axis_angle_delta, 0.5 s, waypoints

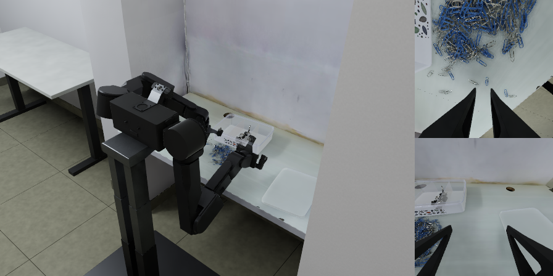R 443 -231 120, 93 0 -36, 0 -100 1, 99. L 409 69 60, 4 0 -100, -91 -42 -4, 27. Camera -818 -1002 1214, 63 53 -56, 65 -76 0

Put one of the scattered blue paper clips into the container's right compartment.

right gripper: 9.9
left position: -0.9 0.6 -1.9; rotation: 0.07 0.86 0.50 2.3; gripper: 2.8
